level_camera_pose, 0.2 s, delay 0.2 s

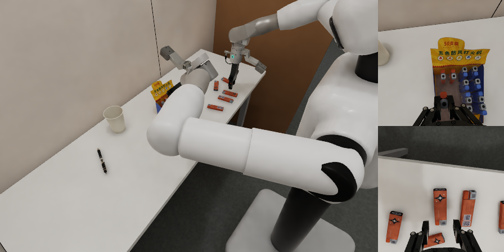R 220 683 916, -1 100 0, -44 0 -90, 39. L -87 575 718, -51 74 44, 65 0 76, 12. Camera 750, -1 74 67, 100 1 0
R555671479499600500456500410039 L478644429449574544565500576012

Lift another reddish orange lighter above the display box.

R555673479500600500456500410040 L477645430449574544565500576000
